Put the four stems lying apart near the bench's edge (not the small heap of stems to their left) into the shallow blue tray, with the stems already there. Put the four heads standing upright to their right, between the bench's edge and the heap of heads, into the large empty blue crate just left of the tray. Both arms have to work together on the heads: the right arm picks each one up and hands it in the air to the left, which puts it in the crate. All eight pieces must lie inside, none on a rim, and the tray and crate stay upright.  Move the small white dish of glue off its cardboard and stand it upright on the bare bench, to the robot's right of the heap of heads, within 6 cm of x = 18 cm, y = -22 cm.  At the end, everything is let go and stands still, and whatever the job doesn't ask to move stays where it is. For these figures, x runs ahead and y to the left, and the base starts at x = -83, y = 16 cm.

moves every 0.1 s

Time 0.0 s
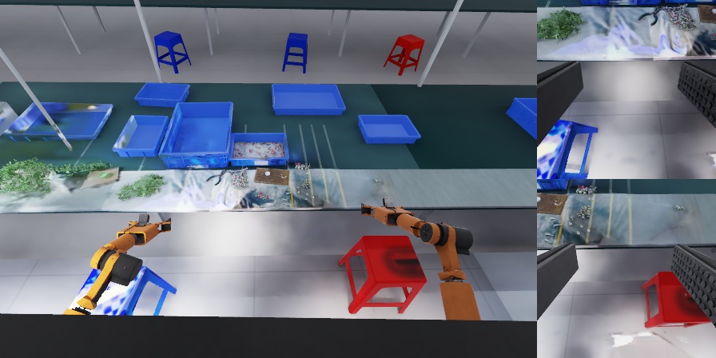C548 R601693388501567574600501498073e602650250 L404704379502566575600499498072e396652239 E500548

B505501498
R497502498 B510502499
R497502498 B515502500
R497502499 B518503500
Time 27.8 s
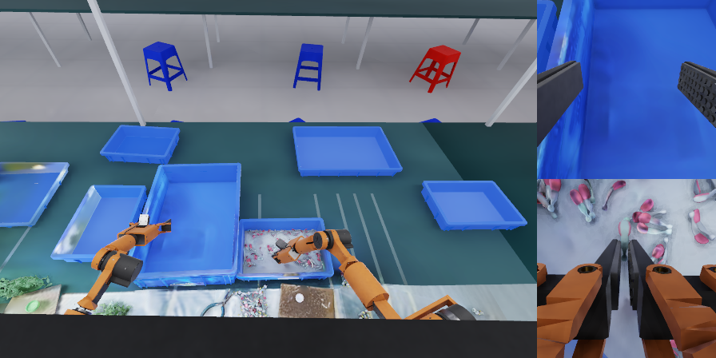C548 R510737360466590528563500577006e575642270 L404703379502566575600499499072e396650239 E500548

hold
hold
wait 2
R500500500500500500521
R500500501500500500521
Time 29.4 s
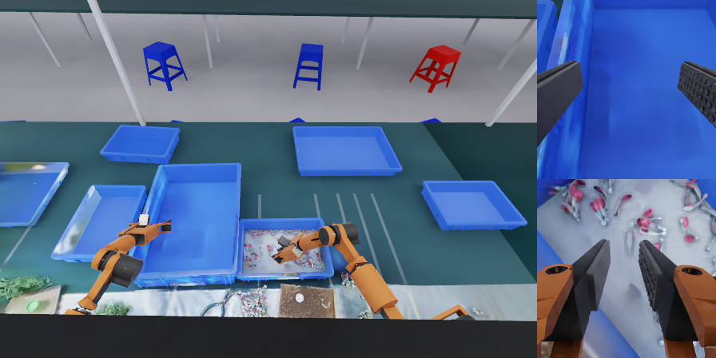C548 R513724355466590527561500579025e580645265 L404703379502566575600499499072e396650239 E500548

R526471460498494494500
R529479453497492493500
R530488450496492492500
R531495448496492492500
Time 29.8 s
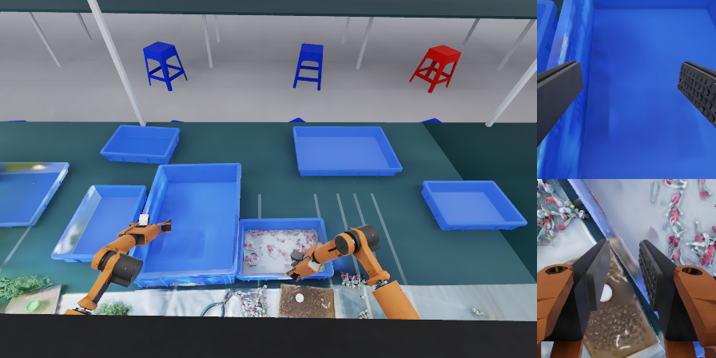C548 R525716335473594519552498585025e589648255 L404703379502566575600499499072e396650239 E500548

R531499448497491492500
R531504446496491492500
R530506447496491492500
R530507447496491491500
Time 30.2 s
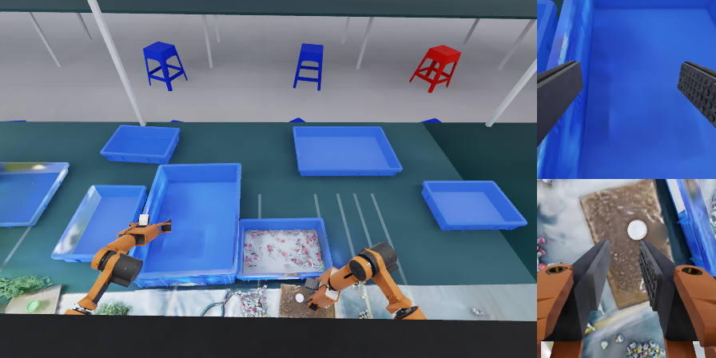C548 R537717311483598510540497592025e599650243 L404703379502566575600499499072e396650239 E500548

R530508447496491491500
R530509447496491492500
R530510447496491492500
R528511450497492493500
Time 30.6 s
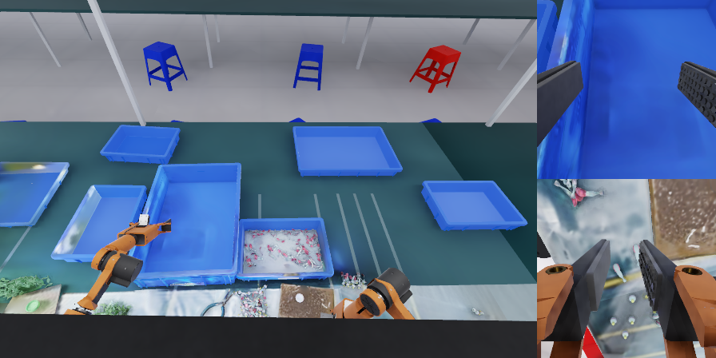C548 R549720288494600503526499596025e608650231 L404703379502566575600499499072e396650239 E500548

R527512452498493494500
R521513462498496496500
R515513472499498498500
R507518486
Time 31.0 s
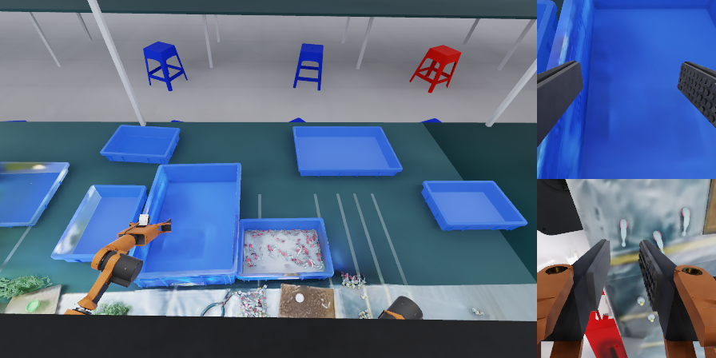C548 R557726274499600501521500598025e614648221 L404703379502566575600499499072e396650239 E500548

R501523497
R498522503
R498520504
R498514502
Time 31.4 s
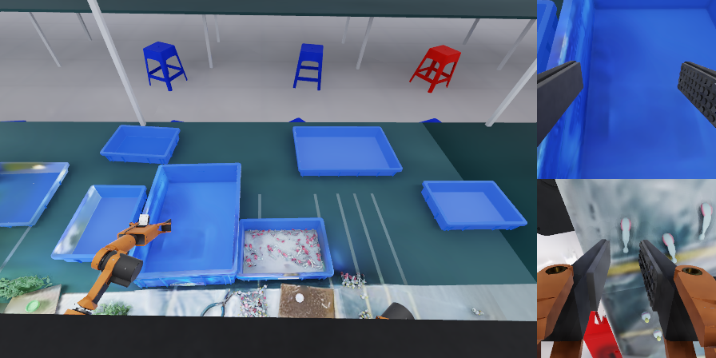C548 R557735274499600500521500598025e614648221 L404703379502566575600499499072e396650239 E500548

R498510501
R499505501
hold
hold
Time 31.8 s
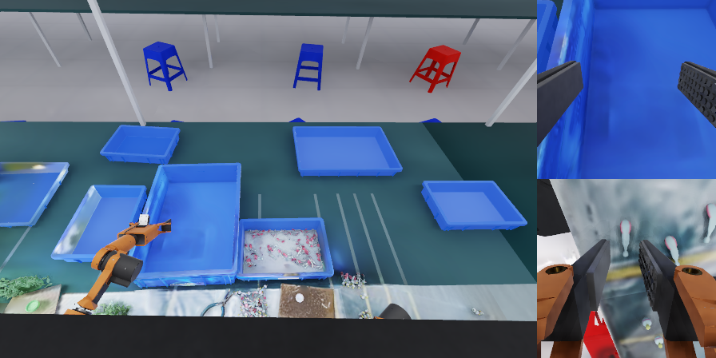C548 R557737274499600500521500598025e613648221 L404703379502566575600499499072e396650239 E500548

hold
R499505501499499499500
R498508502
R498508502
R499507501
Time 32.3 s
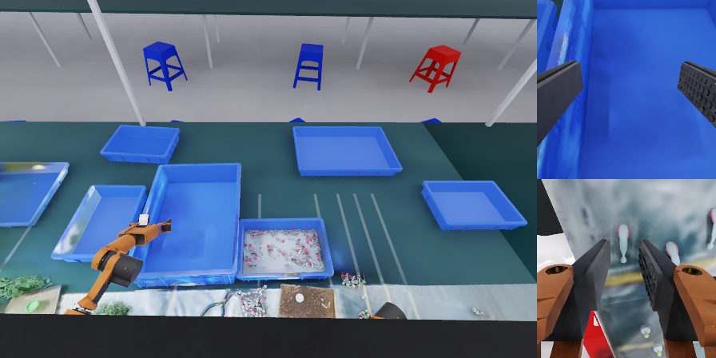C548 R556740275500600500520500598025e612648222 L404703379502566575600499499072e396650239 E500548

R500506500
R500504500
R500502500500500500475
R500501500500500500475
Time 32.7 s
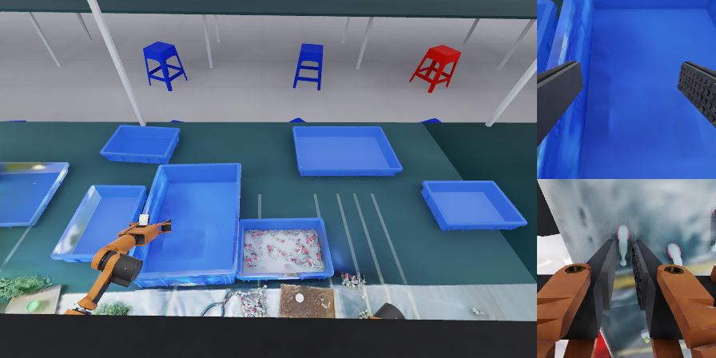C548 R556741275500600500520500598010e612648222 L404703379502566575600499499072e396650239 E500548

R500501500500499500487
R500501500500500500494
R500500500500500500494
R500500500500500500494
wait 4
R499494501
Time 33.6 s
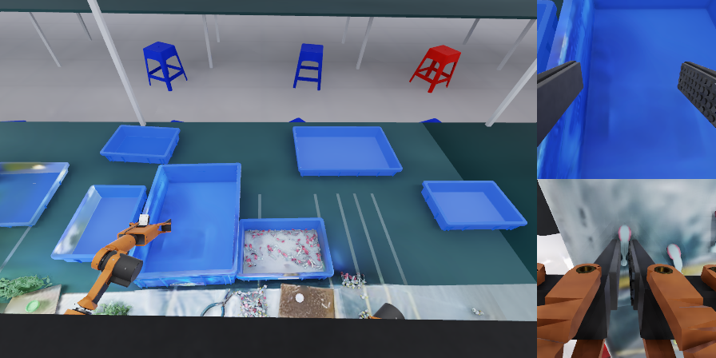C548 R556741275500600500519500598006e612649223 L404703379502566575600499499072e396650239 E500548

R498488503
R493480514
R489473525501501501494
R482474539502504504494
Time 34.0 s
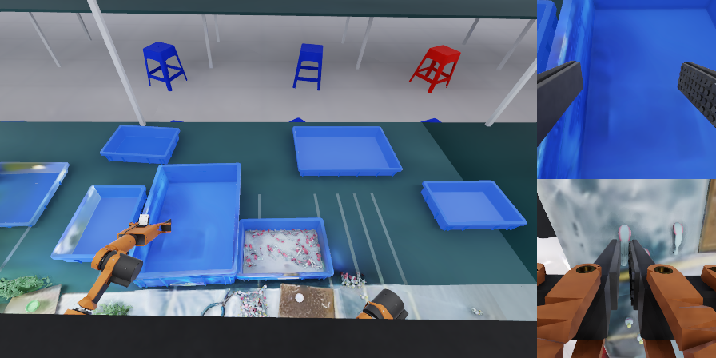C548 R552731282499600500521500598006e609649228 L404703379502566575600499499072e396650239 E500548

R478476548503506506494
R475479553504509508494
R474483554504510509494
R474485554504510509494
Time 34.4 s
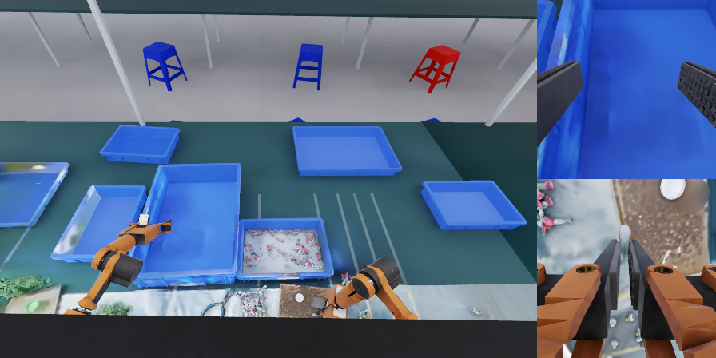C548 R542723305488599507534498594006e602650240 L404703379502566575600499499072e396650239 E500548

R474487555504510509494
R474488555504510509494
R474489555504510509494
R474491556504510509494
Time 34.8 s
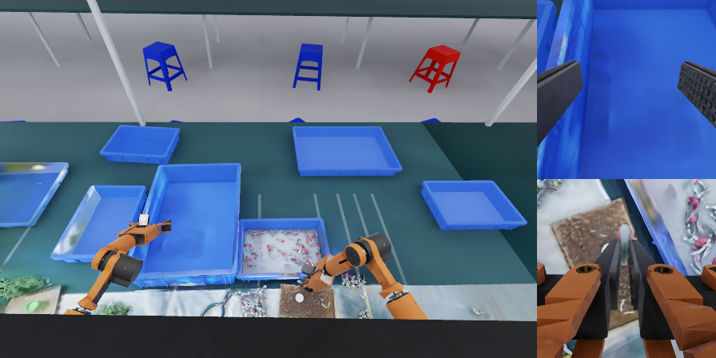C548 R532718329476596516548497588006e594649252 L404703379502566575600499499072e396650239 E500548

R473492556504511509494
R473495554504510508494
R474499552504509508494
R479507539503506506494
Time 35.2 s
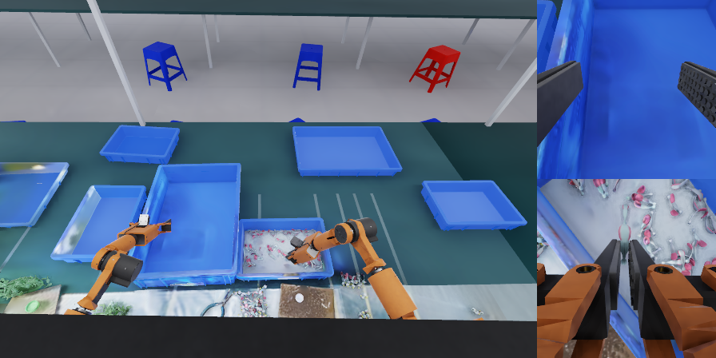C548 R521717352468591526560499580006e585646262 L404703379502566575600499499072e396650239 E500548

R485514527502503503494
R489526516
R492535508500501501494
R493532504
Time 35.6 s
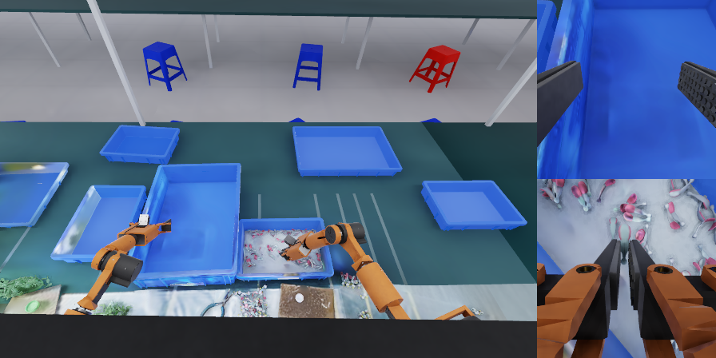C548 R517729358466590527563500578006e580644267 L404703379502566575600499499072e396650239 E500548

R494528503
R496520503
R497513502
R498506502
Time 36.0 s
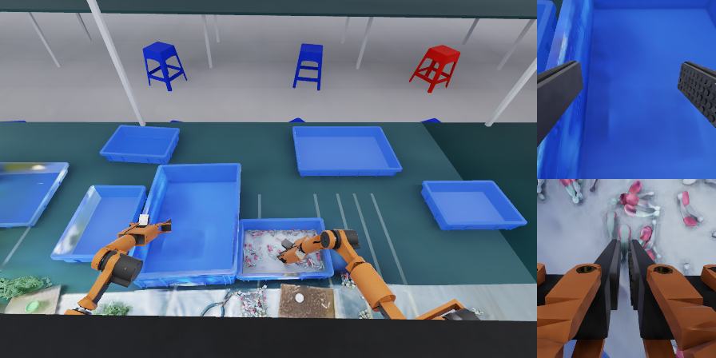C548 R516737360466590527563500578006e578643269 L404703379502566575600499499072e396650239 E500548

hold
hold
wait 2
R500500500500500500520
R500500500500500500520
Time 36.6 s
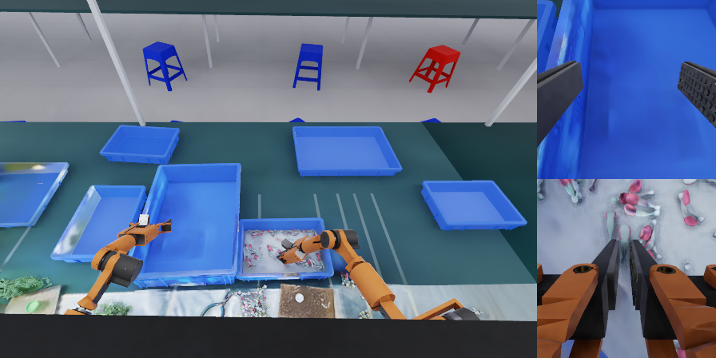C548 R516737360466590527563500578015e578643270 L404703379502566575600499499072e396650239 E500548

R500500500500500500517
hold
hold
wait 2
R502494499
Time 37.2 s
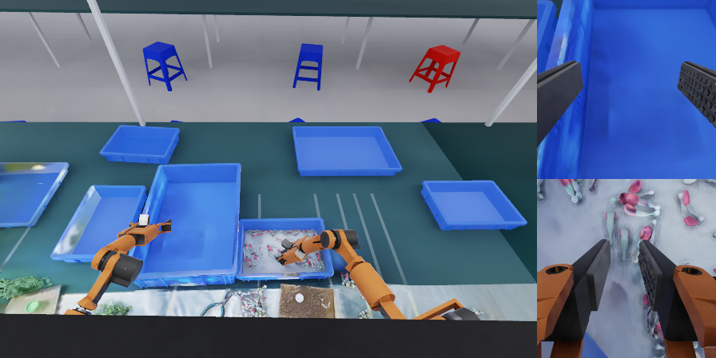C548 R515736360466590527563500578024e578643269 L404703379502566575600499499072e396650239 E500548

R503488498
R507477493
R512468487500498499500
R521468475499492496500
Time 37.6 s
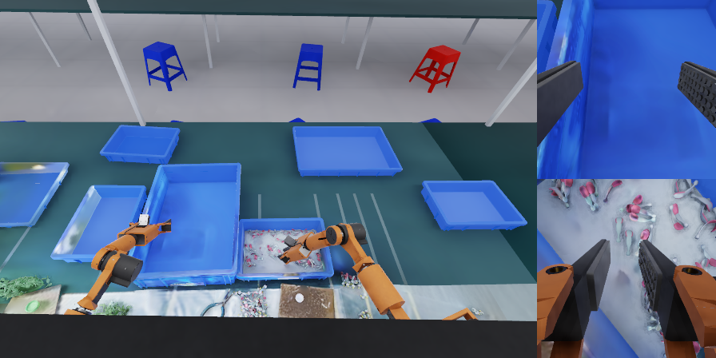C548 R518724355466590526559499580024e583645265 L404703379502566575600499499072e396650239 E500548

R528469465499487493500
R534479457498484491500
R536488453498482490500
R537497453498482490500
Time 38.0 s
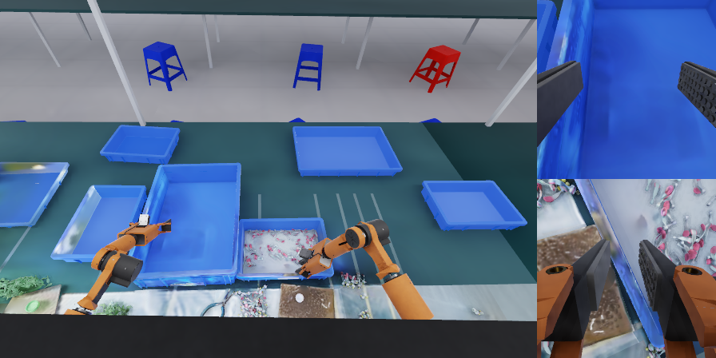C548 R532716337473595516537495593024e595647258 L404703379502566575600499499072e396650239 E500548

R537502452498482490500
R537506451497481490500
R536508451497481490500
R536509451498482490500
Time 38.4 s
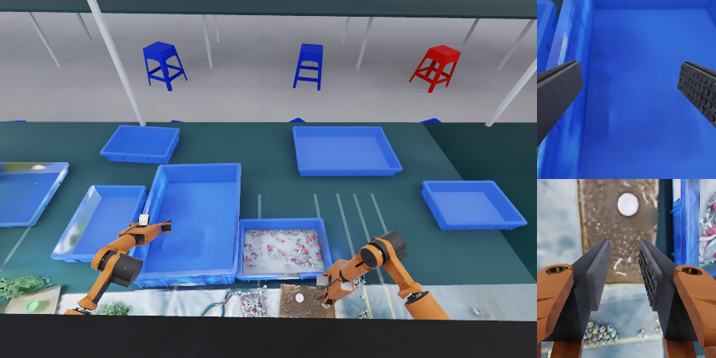C548 R547718315485599507508495600024e608648250 L404703379502566575600499499072e396650239 E500548

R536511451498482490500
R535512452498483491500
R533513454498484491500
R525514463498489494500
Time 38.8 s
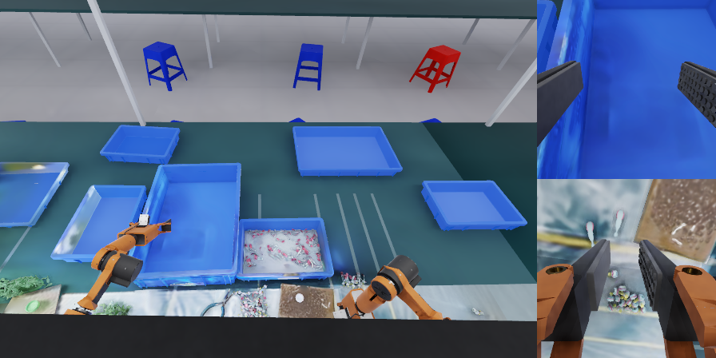C548 R561723295497600501482498598024e618647241 L404703379502566575600499499072e396650239 E500548

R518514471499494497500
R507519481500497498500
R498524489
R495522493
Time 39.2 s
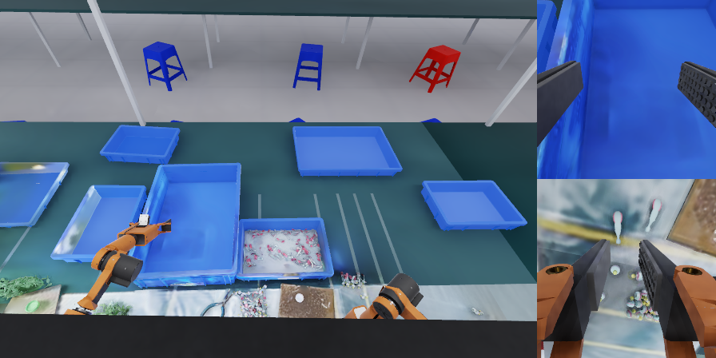C548 R563731288500600501479499598024e621646235 L404703379502566575600499499072e396650239 E500548

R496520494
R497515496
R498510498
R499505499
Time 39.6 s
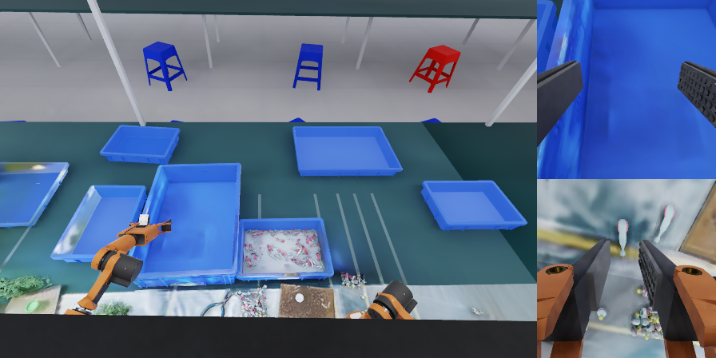C548 R562737287500600501479499598024e620647234 L404703379502566575600499499072e396650239 E500548

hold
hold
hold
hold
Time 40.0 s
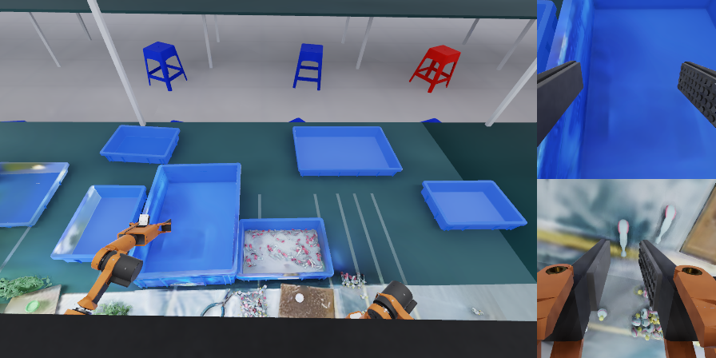C548 R562737286500600501479499598024e619647234 L404703379502566575600499499072e396650239 E500548

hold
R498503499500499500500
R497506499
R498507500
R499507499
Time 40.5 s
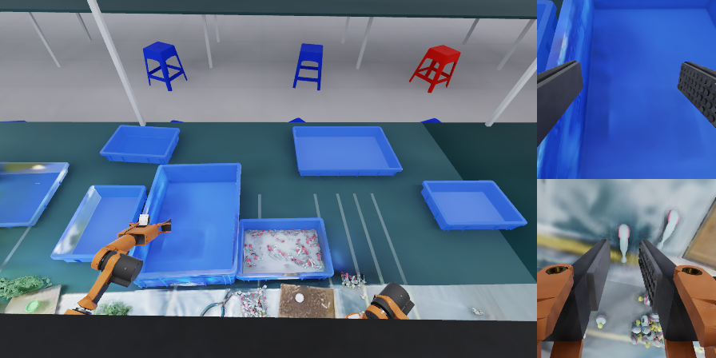C548 R561739286500600501478499597024e619647234 L404703379502566575600499499072e396650239 E500548

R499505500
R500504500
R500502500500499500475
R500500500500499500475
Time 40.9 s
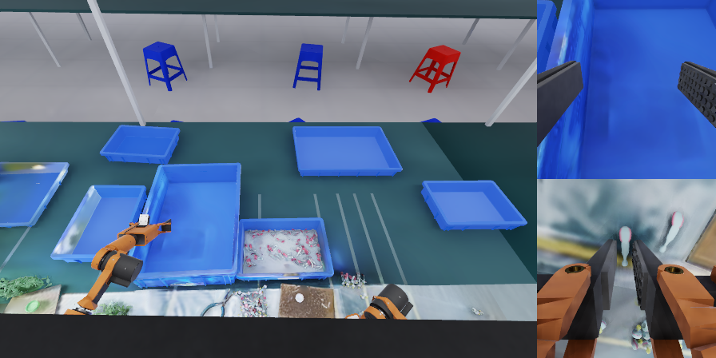C548 R561741286500600501477499597010e618647234 L404703379502566575600499499072e396650239 E500548

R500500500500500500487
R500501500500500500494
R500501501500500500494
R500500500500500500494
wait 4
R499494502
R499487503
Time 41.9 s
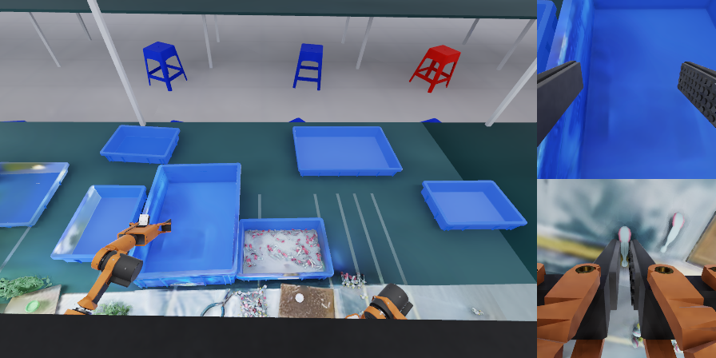C548 R561739286500600500476500597007e618647235 L404703379502566575600499499072e396650239 E500548

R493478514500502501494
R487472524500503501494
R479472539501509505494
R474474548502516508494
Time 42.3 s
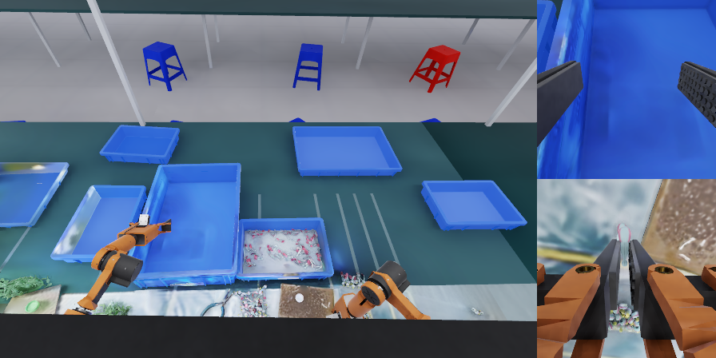C548 R554727299495600502487498599007e613648242 L404703379502566575600499499072e396650239 E500548

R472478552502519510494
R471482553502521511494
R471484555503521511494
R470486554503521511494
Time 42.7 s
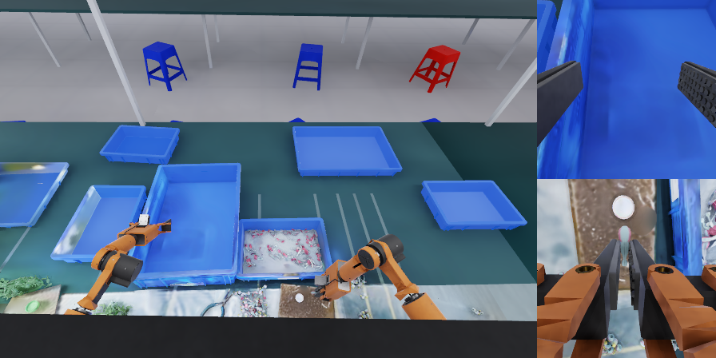C548 R543720322481598509520495598007e604648252 L404703379502566575600499499072e396650239 E500548

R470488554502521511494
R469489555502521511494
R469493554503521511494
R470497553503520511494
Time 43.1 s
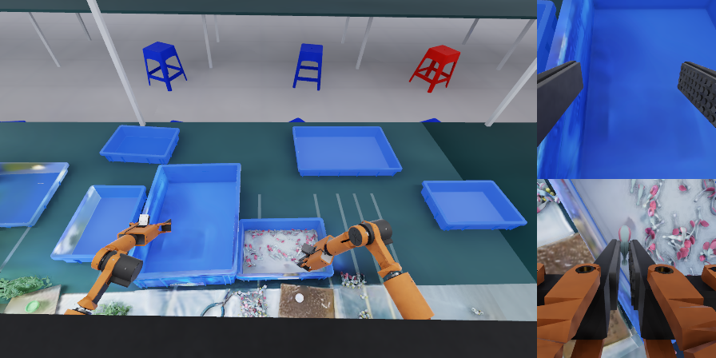C548 R530716346469593522552497586007e592647260 L404703379502566575600499499072e396650239 E500548

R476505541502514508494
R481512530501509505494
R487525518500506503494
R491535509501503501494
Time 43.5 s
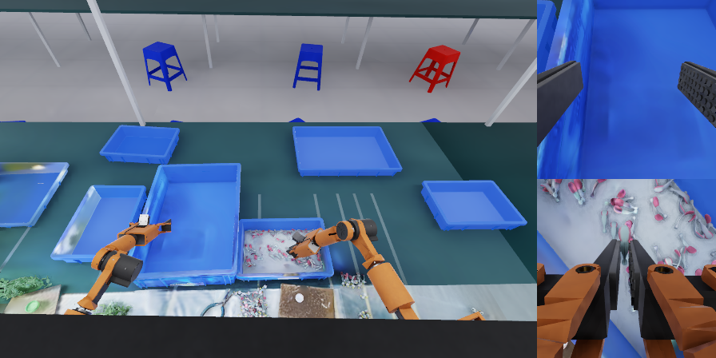C548 R523724358466590528563500578007e585645265 L404703379502566575600499499072e396650239 E500548

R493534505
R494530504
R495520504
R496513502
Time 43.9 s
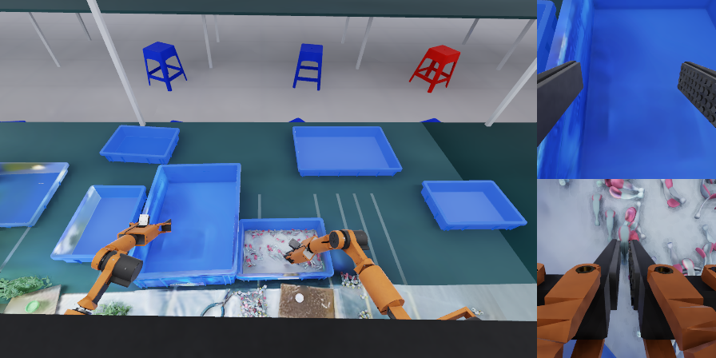C548 R522736359467590528563500577007e581644267 L404703379502566575600499499072e396650239 E500548

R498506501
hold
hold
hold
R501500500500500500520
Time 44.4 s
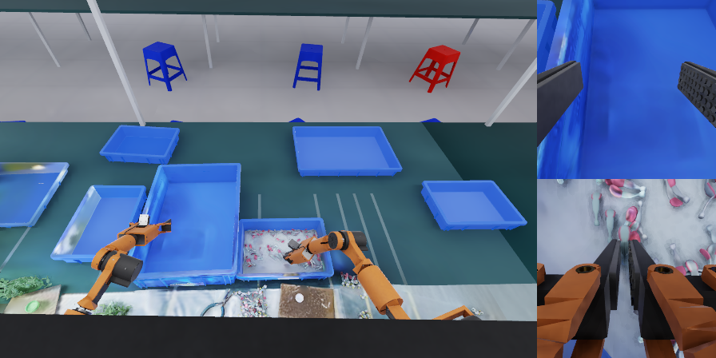C548 R521737360467590528563500577008e581644267 L404703379502566575600499499072e396650239 E500548

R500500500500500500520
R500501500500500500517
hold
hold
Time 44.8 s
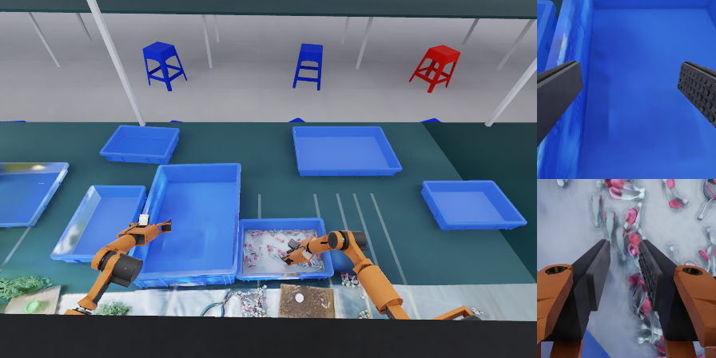C548 R521736360467590528563500577025e581644267 L404703379502566575600499499072e396650239 E500548

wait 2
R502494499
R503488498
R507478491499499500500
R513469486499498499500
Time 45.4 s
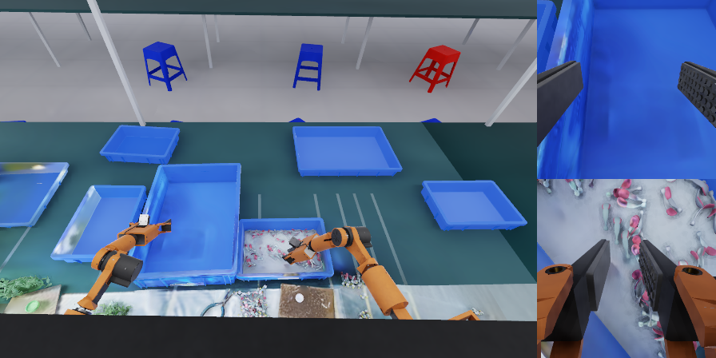C548 R522728357466590527562500579025e584645265 L404703379502566575600499499072e396650239 E500548

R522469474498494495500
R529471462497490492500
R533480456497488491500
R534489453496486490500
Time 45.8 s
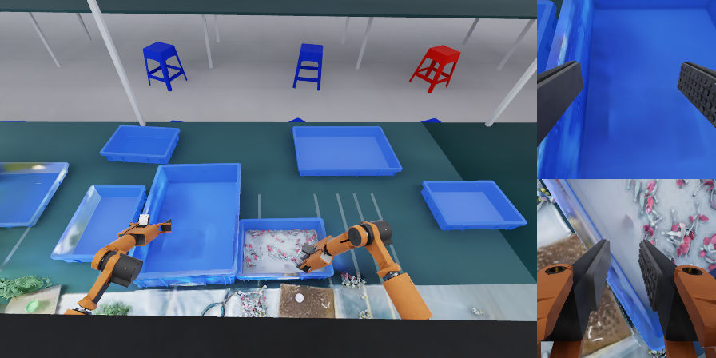C548 R534717341473595518549497587025e594647258 L404703379502566575600499499072e396650239 E500548

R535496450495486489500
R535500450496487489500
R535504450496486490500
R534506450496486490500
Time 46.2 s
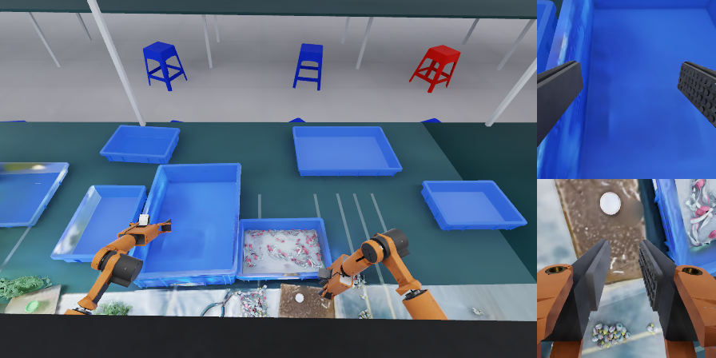C548 R549717319486599508528497596025e604648250 L404703379502566575600499499072e396650239 E500548

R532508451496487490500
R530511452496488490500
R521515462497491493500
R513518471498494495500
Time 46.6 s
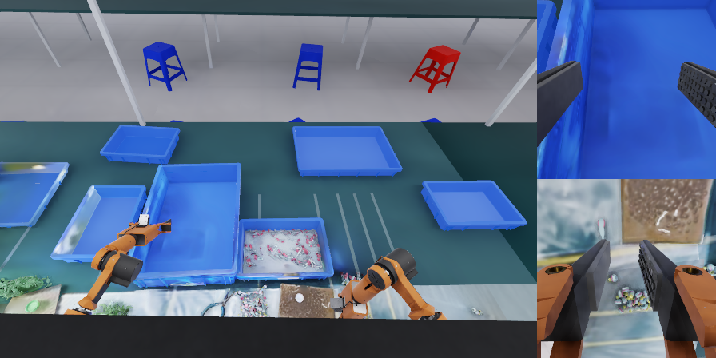C548 R559722300497600501512499599025e611649242 L404703379502566575600499499072e396650239 E500548

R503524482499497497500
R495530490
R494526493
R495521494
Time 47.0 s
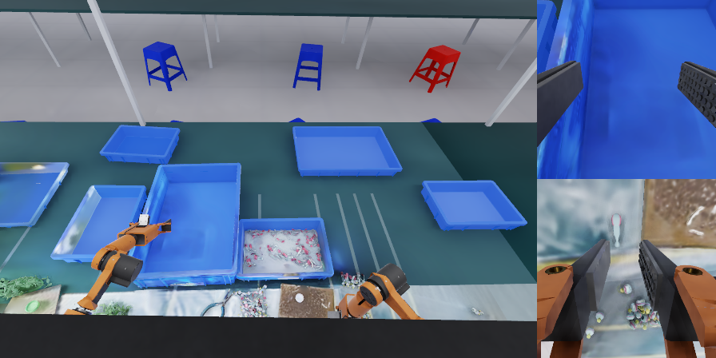C548 R558733296499600501511500599025e610649238 L404703379502566575600499499072e396650239 E500548

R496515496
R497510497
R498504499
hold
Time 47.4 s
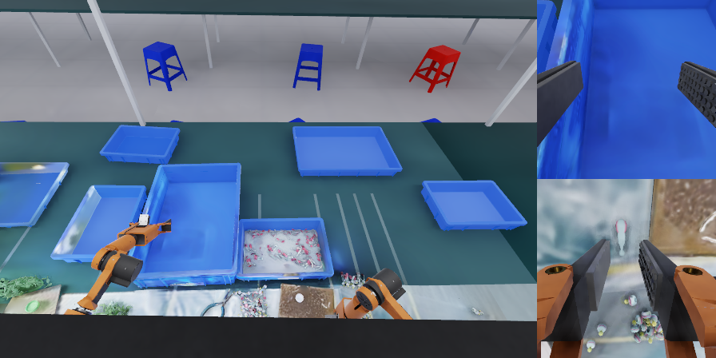C548 R557736295499600500511500599025e609649237 L404703379502566575600499499072e396650239 E500548

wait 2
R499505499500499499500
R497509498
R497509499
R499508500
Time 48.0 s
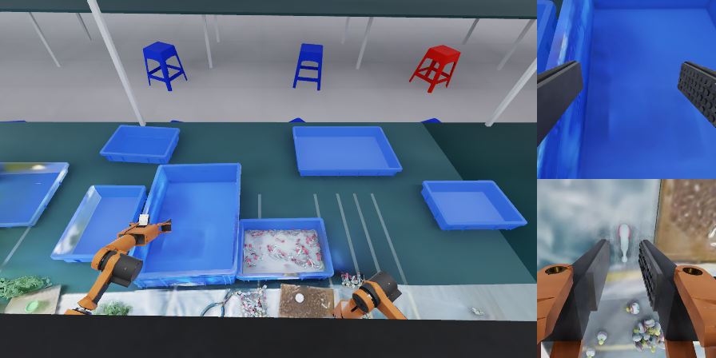C548 R556740294500600500510500600025e608650237 L404703379502566575600499499072e396650239 E500548

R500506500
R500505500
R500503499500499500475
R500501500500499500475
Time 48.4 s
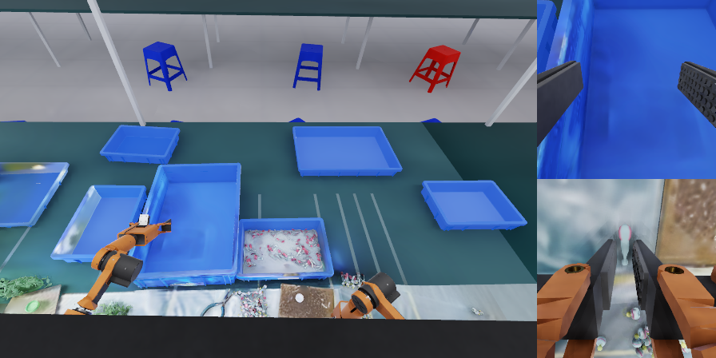C548 R556741294500600500509500600010e608650237 L404703379502566575600499499072e396650239 E500548

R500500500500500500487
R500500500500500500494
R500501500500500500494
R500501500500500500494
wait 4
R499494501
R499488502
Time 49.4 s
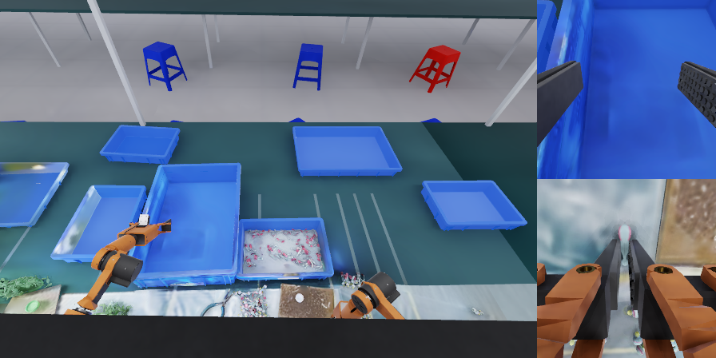C548 R556740294500600500508500600006e608650238 L404703379502566575600499499072e396650239 E500548

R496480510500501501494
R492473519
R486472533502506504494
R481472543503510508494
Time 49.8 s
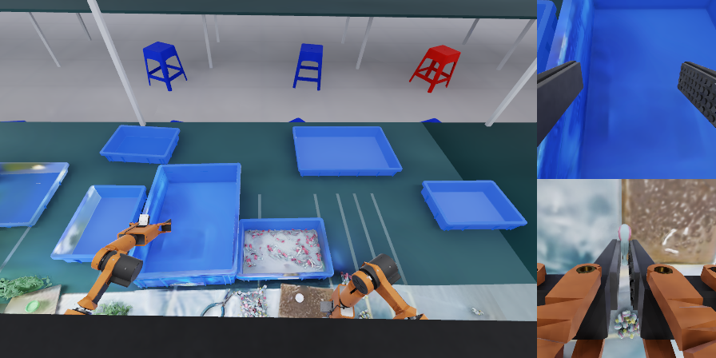C548 R552728305496600502515499599006e605649244 L404703379502566575600499499072e396650239 E500548

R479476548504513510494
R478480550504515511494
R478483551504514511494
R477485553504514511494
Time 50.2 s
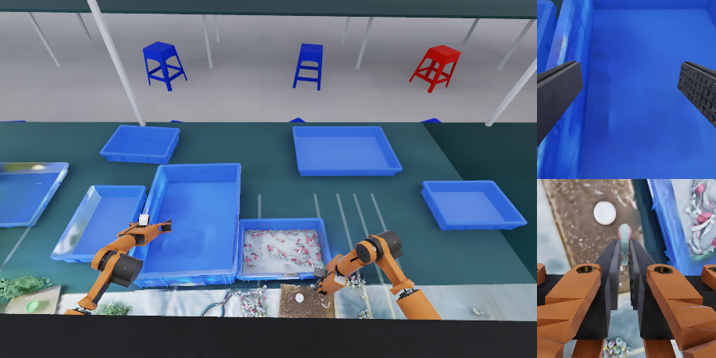C548 R543720327481598511536497593006e600648253 L404703379502566575600499499072e396650239 E500548

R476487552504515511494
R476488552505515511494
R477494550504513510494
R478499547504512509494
